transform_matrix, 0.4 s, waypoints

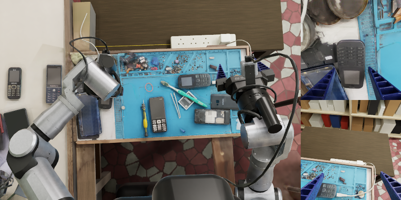R 438 -227 201, 80 11 -59, 15 -99 2, 103. L 384 193 21, 0 0 -100, -13 -99 0, 61. Camera 225 52 1417, 9 -1 -100, -4 -100 0
right matrix: 0.583 0.147 0.799 0.438 0.105 -0.989 0.106 -0.227 0.806 0.022 -0.592 0.201; gripper: 0.103
left matrix: 0.992 -0.130 0.005 0.384 -0.130 -0.992 -0.004 0.193 0.005 0.003 -1.000 0.021; gripper: 0.061

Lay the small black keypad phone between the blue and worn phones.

left matrix: 0.992 -0.130 0.005 0.384 -0.130 -0.992 -0.003 0.193 0.005 0.002 -1.000 0.021; gripper: 0.022
